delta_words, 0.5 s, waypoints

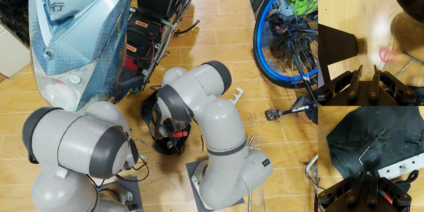R 44 1163 293, 1 100 0, 100 -1 3, 30. L -156 1080 30, 5 95 -32, -14 33 93, 40. Camera 1212, 0 95 31, 100 0 0

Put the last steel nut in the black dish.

R left 1 down 30 near 1 cw 2 open 1 L tipaway 0 open 1
